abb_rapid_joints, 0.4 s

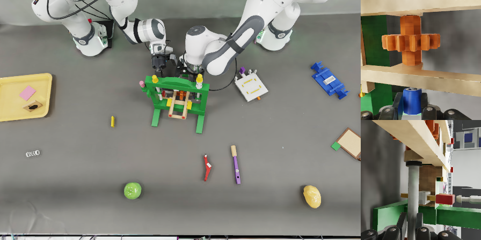R joints 51 35 25 -137 -107 97 77, 320 -104 61, 96 4 -28, 28 -4 96, 12. L joints -14 27 -39 -127 61 144 -3, 359 82 66, 32 1 -95, -94 14 -31, 22. Camera 827 39 1061, -32 -4 -95, 0 100 -4
T_ROB_R: MoveAbsJ [51.1,34.8,25.1,-136.7,-107.4,96.8,77.3], vmax, fine, tool0;
T_ROB_R: g_MoveTo 12.4;
T_ROB_L: MoveAbsJ [-14.4,26.6,-39.1,-127.3,60.8,143.9,-2.9], vmax, fine, tool0;
T_ROB_L: g_MoveTo 22.1;

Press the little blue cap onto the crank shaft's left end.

T_ROB_R: MoveAbsJ [51.2,35.3,25.0,-135.3,-109.1,97.5,77.2], vmax, fine, tool0;
T_ROB_R: g_MoveTo 0.0;
T_ROB_L: MoveAbsJ [-15.5,27.3,-39.0,-126.1,60.5,142.8,-3.1], vmax, fine, tool0;
T_ROB_L: g_MoveTo 0.0;
